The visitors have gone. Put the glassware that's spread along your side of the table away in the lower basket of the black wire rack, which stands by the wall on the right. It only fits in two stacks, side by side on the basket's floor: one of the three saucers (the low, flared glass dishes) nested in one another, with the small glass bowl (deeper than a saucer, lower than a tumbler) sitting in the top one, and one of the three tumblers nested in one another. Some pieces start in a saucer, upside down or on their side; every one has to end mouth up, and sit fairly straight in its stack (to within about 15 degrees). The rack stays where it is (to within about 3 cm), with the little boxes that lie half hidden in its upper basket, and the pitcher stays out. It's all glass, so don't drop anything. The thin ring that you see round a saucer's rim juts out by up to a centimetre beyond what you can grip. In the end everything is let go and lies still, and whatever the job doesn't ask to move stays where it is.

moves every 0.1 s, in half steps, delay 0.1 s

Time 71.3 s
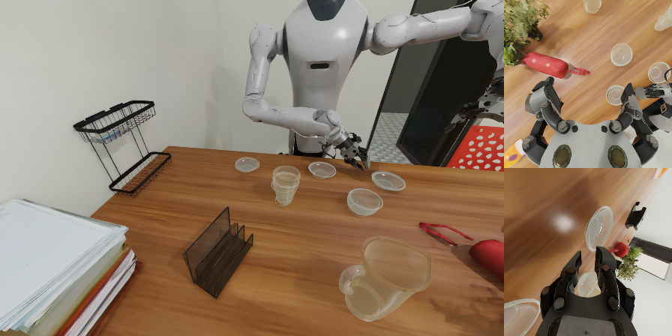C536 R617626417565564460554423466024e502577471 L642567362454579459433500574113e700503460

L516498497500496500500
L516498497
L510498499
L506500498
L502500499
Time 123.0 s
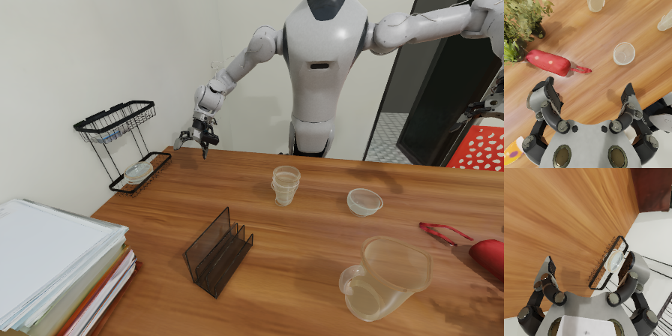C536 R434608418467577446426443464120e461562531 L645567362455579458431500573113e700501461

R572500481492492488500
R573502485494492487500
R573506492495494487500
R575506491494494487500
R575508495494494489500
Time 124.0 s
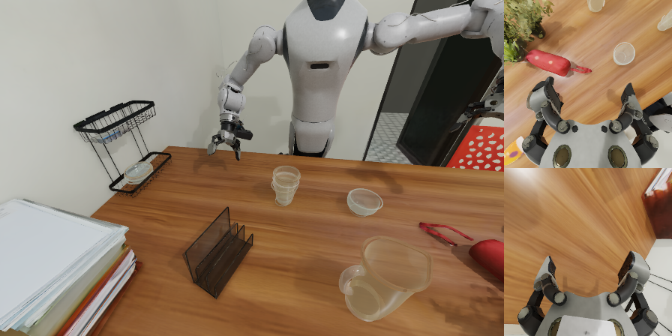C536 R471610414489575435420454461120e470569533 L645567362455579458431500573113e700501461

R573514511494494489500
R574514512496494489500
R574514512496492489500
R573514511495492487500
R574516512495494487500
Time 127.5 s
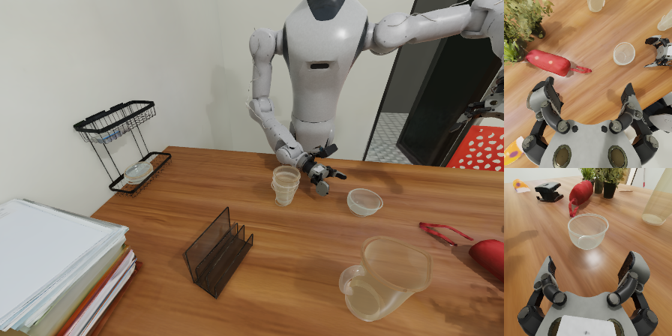C536 R580625387566515426426498433120e510589503 L645567362455579458431500573113e700501461

R515500488499498496500
R513500489498496494500
R513502489
R511502488497498497500
R512498492
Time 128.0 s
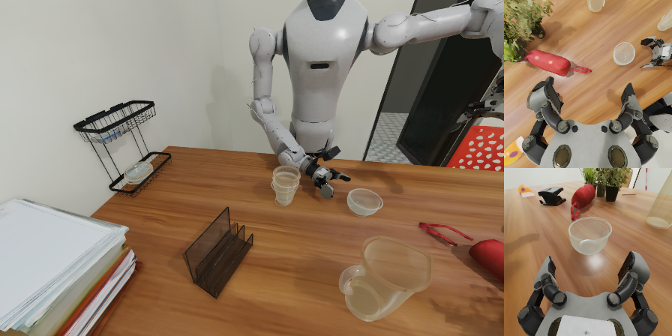C536 R582626385568512427427500432120e512589499 L645567362455579458431500573113e700501461

R504502494
hold
hold
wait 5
R511500490
R521502480
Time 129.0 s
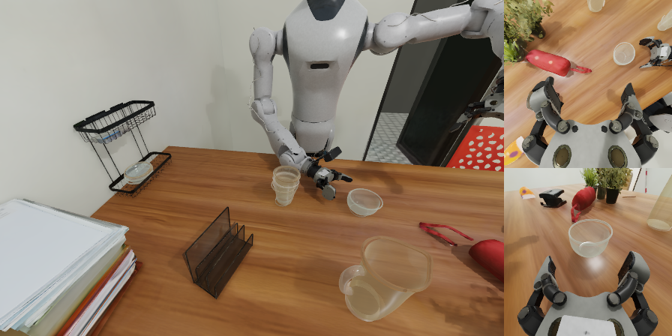C536 R584626383568511428427500431120e513588496 L645567362455579458431500573113e700501461

R528502471
R531502466
R534502463
R536502462
R534502463
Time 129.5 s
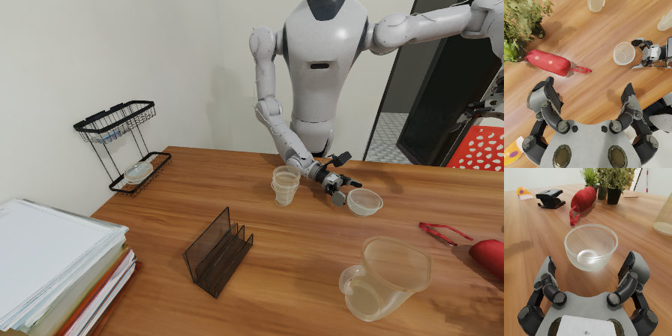C536 R591627376568510428427500431120e519586487 L645567362455579458431500573113e700501461

R533502465
R524500473
R519500481
R509502489500500500460
R502500495500500500460
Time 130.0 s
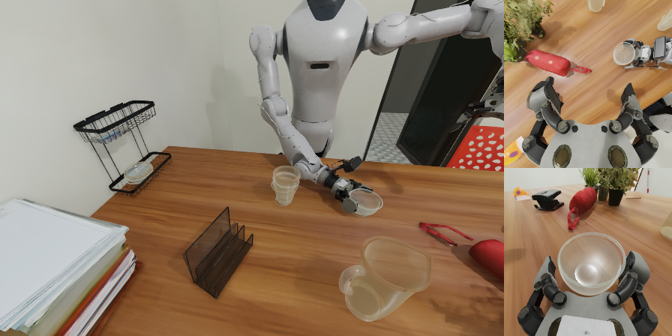C536 R597627369568510428427500431114e525581478 L645567362455579458431500573113e700501461

R499500498500500500460
R500502500500500500460
R500502500500500500460
R500502500503500501460
R500492500
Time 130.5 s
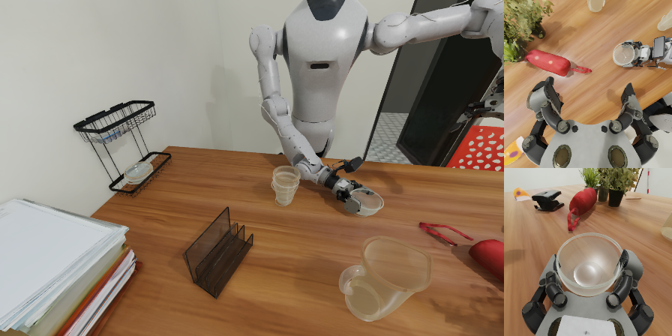C536 R598627369569510428428500431105e525581477 L645567362455579458431500573113e700501461

R498484501
R497472499
R497466499
R498462501
R497462499
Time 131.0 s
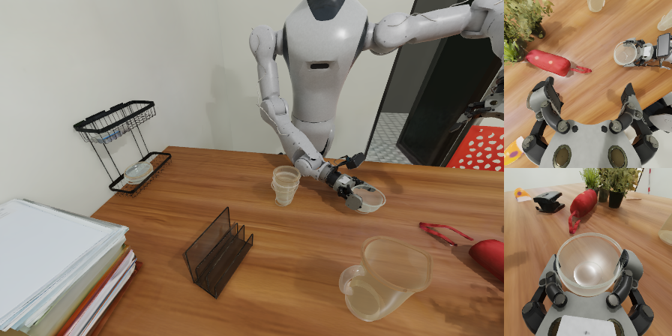C536 R598623369569512428428500431105e524582480 L645567362455579458431500573113e700501461

R497476499e486504503
R497488499e489500498
hold
R501494497
R501494497
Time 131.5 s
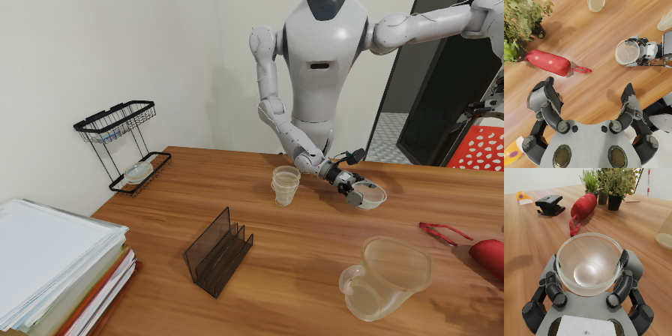C536 R597620369569512428428501431105e522583482 L645567362455579458431500573113e700501461

R501494497
R501494497
R501496497
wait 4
R484488508500504500490
R467476516498506501490
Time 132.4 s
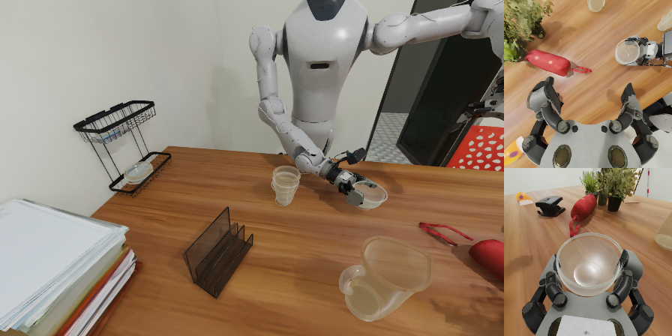C536 R597618369568511428427500431105e521584483 L645567362455579458431500573113e700501461

R446466527497508499490
R433462532500510500490
R422452538500512500490
R417446541500514500490
R414446545500514500490
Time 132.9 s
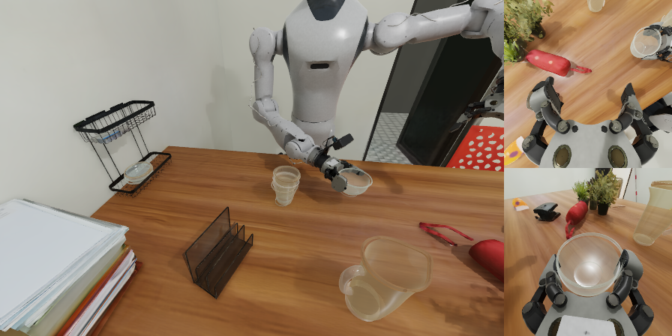C536 R583607376562510422422500438105e513588497 L645567362455579458431500573113e700501461

R416444544500514500490
R413446543500514500490
R413448543498514501490
R420460538499516503490
R431470532501514502490
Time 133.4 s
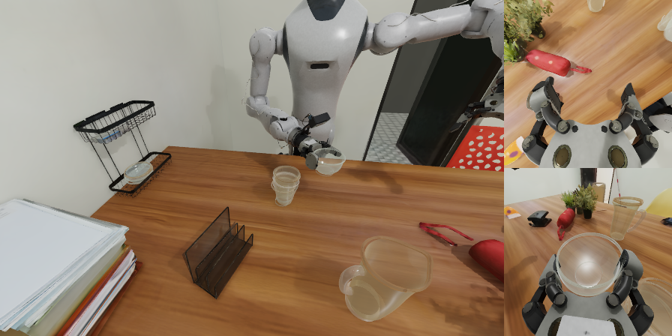C536 R562593385551510415414500448105e505588514 L645567362455579458431500573113e700501461

R440474529500512500490
R435478527500516500490
R433480527501518502490
R434482529501516502490
R433486527500518500490
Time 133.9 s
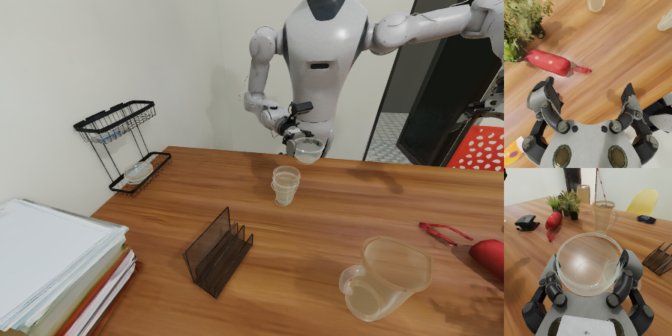C536 R546585392539509408408499461105e501586526 L645567362455579458431500573113e700501461

R431490526500520500490
R433492525501520502490
R430494524501520502490
R428498525501522502490
R429500522501522502490
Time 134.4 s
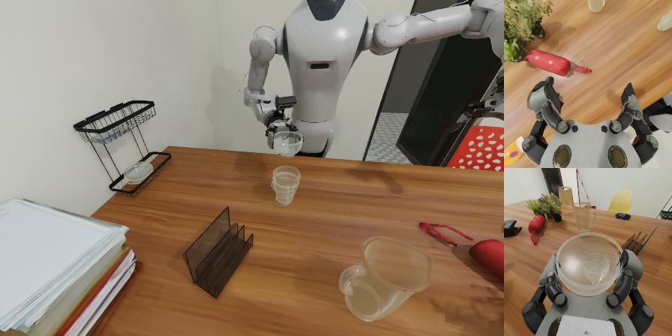C536 R530582397524509403403499476105e500582536 L645567362455579458431500573113e700501461

R431502522501524502490
R427504521500526500490
R429506522500524500490
R429510520501526502490
R428512519501528502490
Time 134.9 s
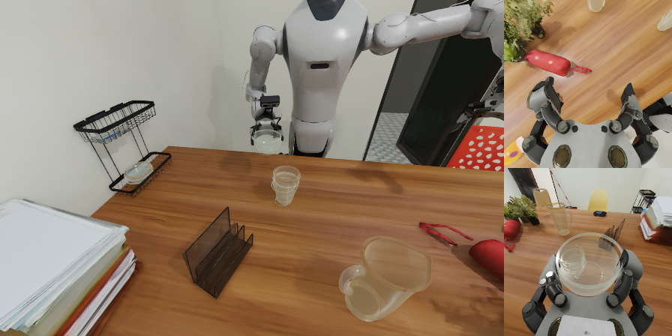C536 R510583402500508400400499500105e503579544 L645567362455579458431500573113e700501461

R433512519500526500490
R431514520500526500490
R428514519500526500490
R430514518501526502490
R430514518501526502490
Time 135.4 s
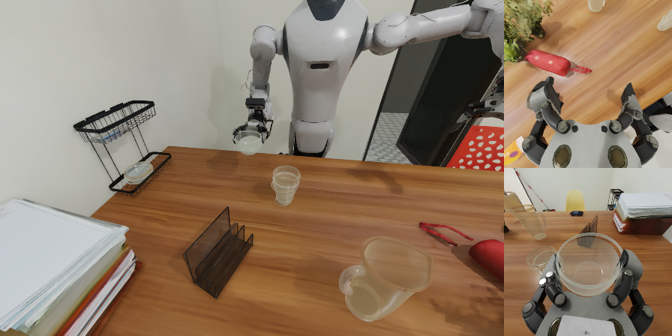C536 R492585407476508403403499524105e509578547 L645567362455579458431500573113e700501461

R430516518500526500490
R429516516500526500490
R427514517500526500490
R427512515501526502490
R429512514501526502490
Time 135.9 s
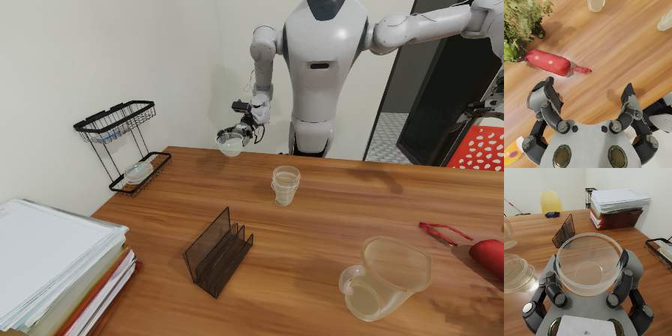C536 R473589411454508412411499546104e514579545 L645567362455579458431500573113e700501461

R429512514498524501490
R427514515498524501490
R429516514501526502490
R430514512501524502490
R428514512498524501490
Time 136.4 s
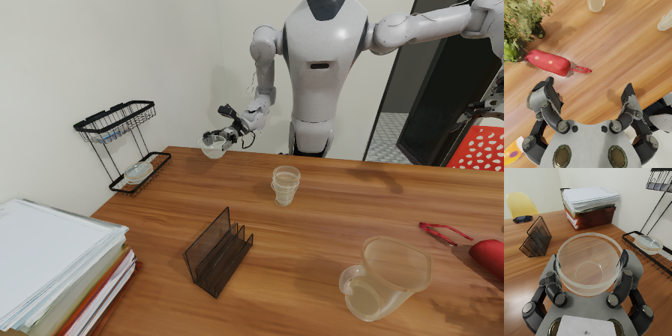C536 R456593415435507424424499565104e517582539 L645567362455579458431500573113e700501461

R426514513498524501490
R430516512500524500490
R428516512501524502490
R430516512499522503490
R429516510499522503490
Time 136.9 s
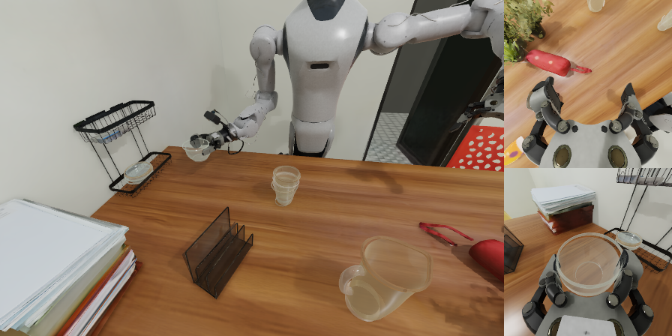C536 R438597418421507440440500580104e517586529 L645567362455579458431500573113e700501461

R427518510500522500490
R429518510500522500490
R427516510499522503490
R427518510498522501490
R429518510500522500490
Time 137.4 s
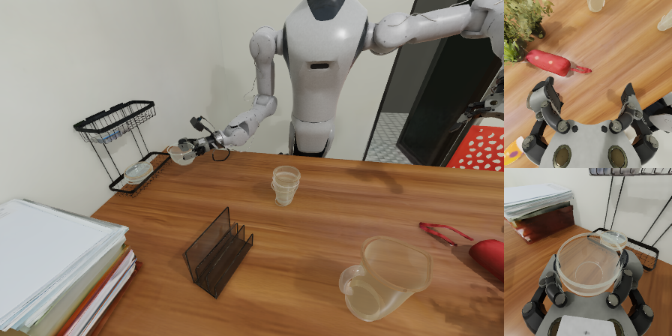C536 R420603421410506456456500590104e514589517 L645567362455579458431500573113e700501461

R429514508501520502490
R426512507499516503490
R425510509499516503490
R424508507501512502490
R423506503501510502490
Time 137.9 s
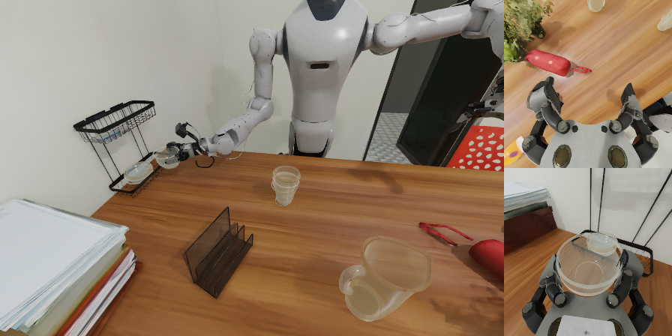C536 R403607423404506471471501596104e508589505 L645567362455579458431500573113e700501461

R423502503499508504490e462490452
R422500500499504504490e460488457
R422502501
R425498503
R452494502
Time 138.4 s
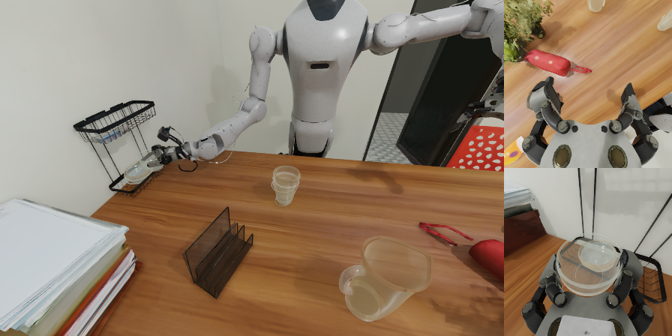C536 R385610423403504475475501597104e498586495 L645567362455579458431500573113e700501461

R459496504499502504490
R458502502
R458504506
R463498504
R473498503
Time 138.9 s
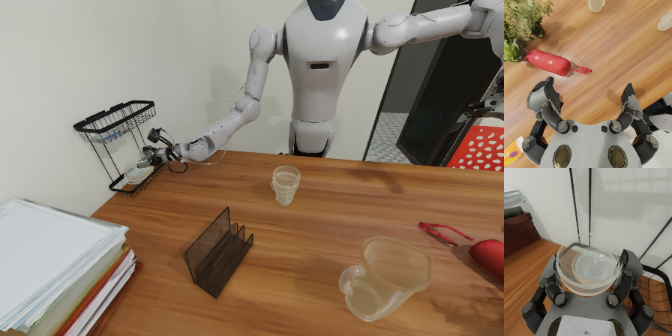C536 R375611423403503475475501597104e491583491 L645567362455579458431500573113e700501461

R478500503
R480502505
R481502507
R481502507
R483502506
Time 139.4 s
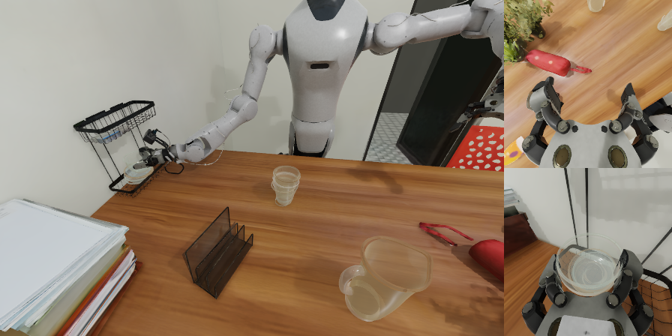C536 R371612423403503475475500597104e488581489 L645567362455579458431500573113e700501461

R483500506
R489498504
R492496503
R494496502
R494496502
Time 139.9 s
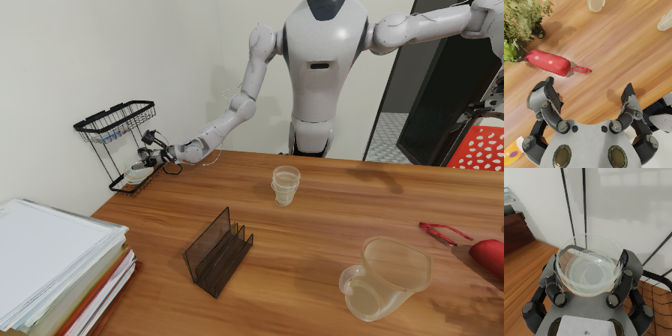C536 R369613424403503476476500597104e486580488 L645567362455579458431500573113e700501461

R495496504
R497496503
R497496503
hold
hold
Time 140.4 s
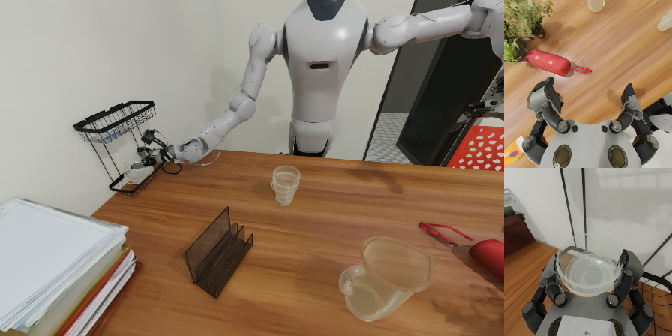C536 R369612424403502476476501597104e485580488 L645567362455579458431500573113e700501461

hold
R496504499501500497490
R491508499502500493490
R489508499503500490490
R489506498501500491490
R492502496
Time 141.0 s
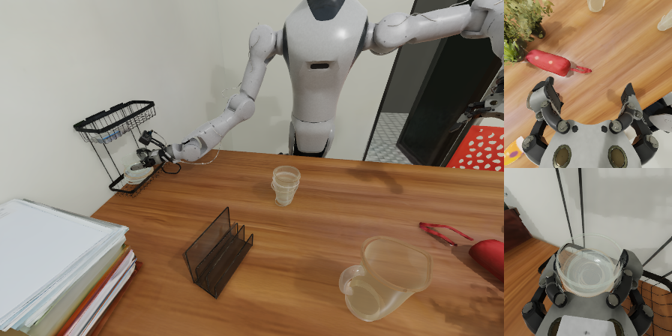C536 R367614425403508476476500597104e485580488 L645567362455579458431500573113e700501461

R497504497501500496490
R497510499
R497508499
R499510496
R501510496
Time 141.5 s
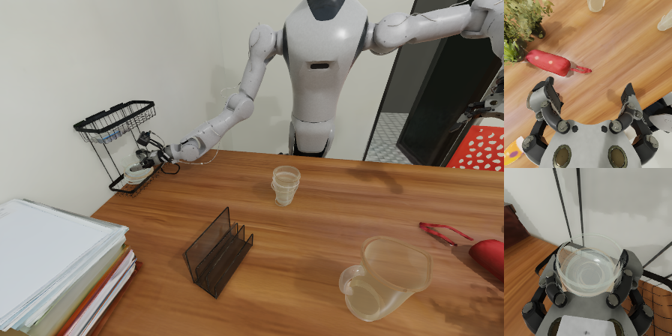C536 R366616425404510476476500597104e483579487 L645567362455579458431500573113e700501461

R501514497
R502518499
R504522501501500496490
R500500500500500500490
hold
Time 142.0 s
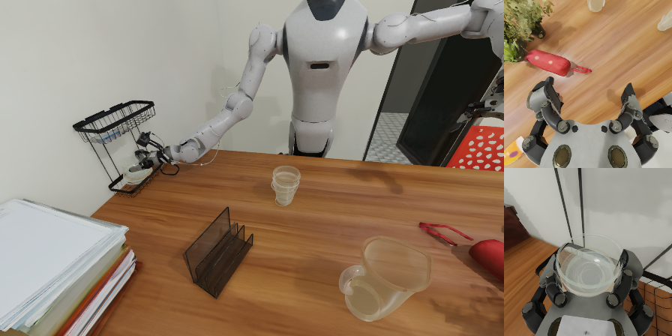C536 R365616424403509476476500597104e482578486 L645567362455579458431500573113e700501461

hold
hold
hold
R500502500500500500517
R502502499500500500517
R502502499500500500515
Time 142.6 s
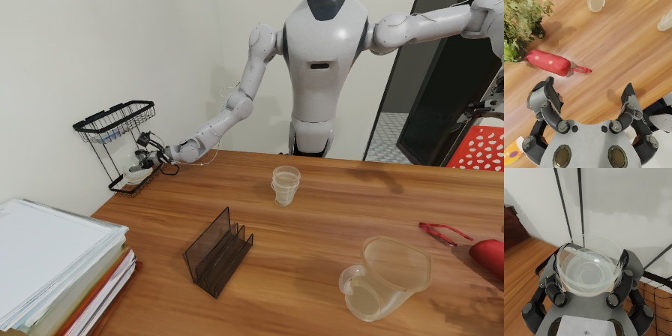C536 R365616424403509476476500597111e482578486 L645567362455579458431500573113e700501461

hold
hold
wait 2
R513500502
R525498506
R539500510
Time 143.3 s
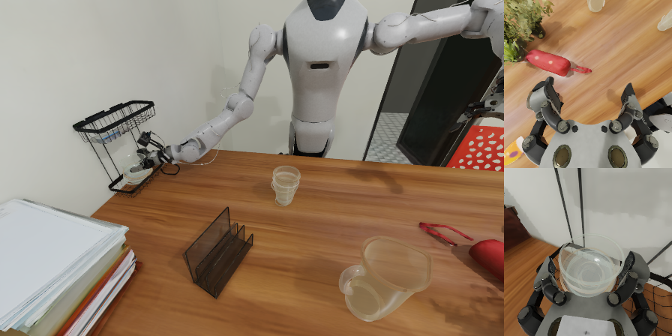C536 R367615424403508476476500597120e484579487 L645567362455579458431500573113e700501461

R546500512
R551500512
R551500512
R553498513
R556498515
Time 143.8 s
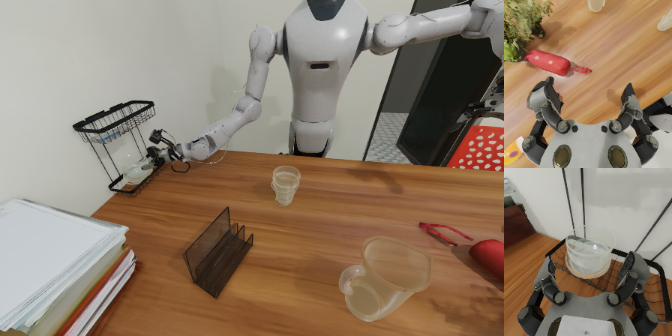C536 R378615427403508476476500597120e494585495 L645567362455579458431500573113e700501461

R564498514502498499500
R570500514502496499500
R573500502502486499500
R574504493502478499500
R572504488504474499500
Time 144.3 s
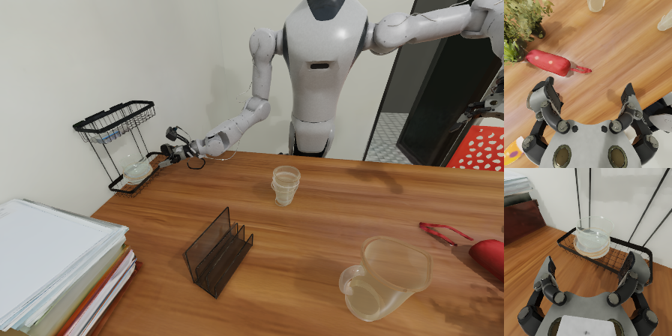C536 R395614428405509470470500595120e505588505 L645567362455579458431500573113e700501461

R572506488504472499500
R571502486504472499500
R572506488504472499500
R573504485504472499500
R572504488504472499500
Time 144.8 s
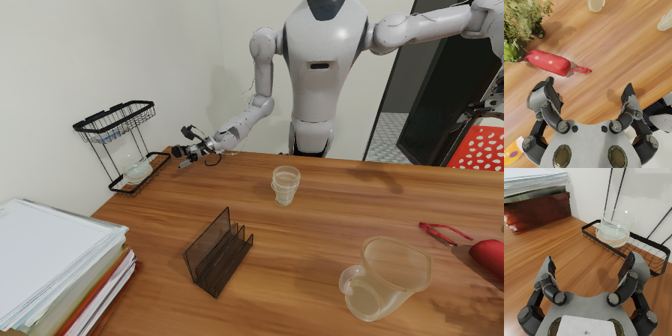C536 R413614424416511447447498585120e511588520 L645567362455579458431500573113e700501461

R571502486504472499500
R569504487504472499500
R571504486504472501500
R569504487504472501500
R571502486504472499500
